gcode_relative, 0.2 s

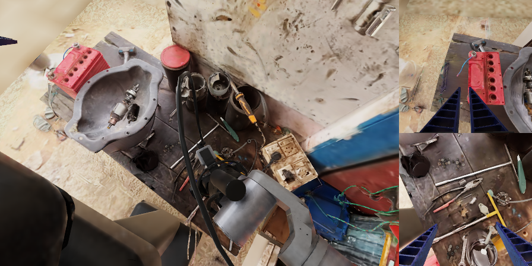R 273 -158 163, 22 38 -90, 83 -56 -4, 101. L 345 559 348, 70 6 -71, 9 -100 0, 16. Camera 187 -172 778, 30 16 -94, 44 -90 -1

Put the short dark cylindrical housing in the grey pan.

T1 G91 G1 X-13.2 Y-51.9 Z-10.9 A-0.3 B-0.9 C-1.6 S101.8
T2 G91 G1 X0.0 Y0.0 Z0.0 A0.0 B0.0 C0.0 S17.1
